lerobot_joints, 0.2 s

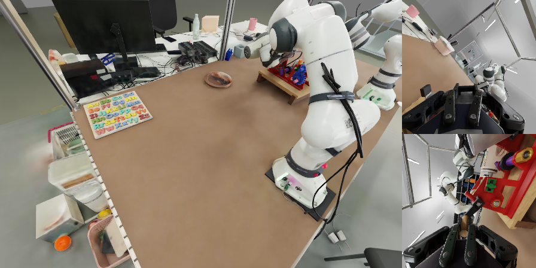R joints 96 -54 -88 -163 68 142 -72, 264 -187 237, -14 99 -3, 18 -1 -98, 20. L joints -13 48 -28 -87 -92 123 81, 537 -108 257, -14 -99 -1, -57 8 82, 45. Camera 4 1086 669, 47 -45 -76, -62 -78 7
{"right_j1.pos": 95.7, "right_j2.pos": -53.9, "right_j3.pos": -87.7, "right_j4.pos": -163.2, "right_j5.pos": 67.5, "right_j6.pos": 141.9, "right_j7.pos": -72.4, "right_grip.pos": 23, "left_j1.pos": -13.4, "left_j2.pos": 47.9, "left_j3.pos": -28.4, "left_j4.pos": -86.9, "left_j5.pos": -91.8, "left_j6.pos": 123.3, "left_j7.pos": 81.3, "left_grip.pos": 51}

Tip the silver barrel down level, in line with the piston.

{"right_j1.pos": 95.7, "right_j2.pos": -53.9, "right_j3.pos": -87.7, "right_j4.pos": -163.2, "right_j5.pos": 67.5, "right_j6.pos": 141.9, "right_j7.pos": -72.4, "right_grip.pos": 0, "left_j1.pos": -12.1, "left_j2.pos": 44.3, "left_j3.pos": -30.2, "left_j4.pos": -94.0, "left_j5.pos": -97.7, "left_j6.pos": 125.2, "left_j7.pos": 102.9, "left_grip.pos": 6}
